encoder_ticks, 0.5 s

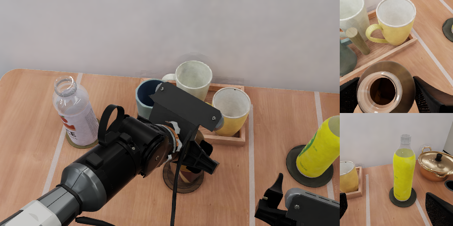R joints -22 26 -17 19 21 -21, 209 -201 196, 89 -20 -41, -23 -97 0, 99. L joints -29 76 -49 0 34 0, 300 2 142, 49 -27 -82, -47 -88 1, 64. Camera 2 -6 703, 54 8 -84, 14 -99 0
1798,2344,1858,2268,2292,1810,99,1716,2908,1488,2045,2436,2049,64

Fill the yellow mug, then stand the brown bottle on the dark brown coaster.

1798,2344,1858,2268,2292,1810,100,1719,2916,1492,2045,2448,2060,100
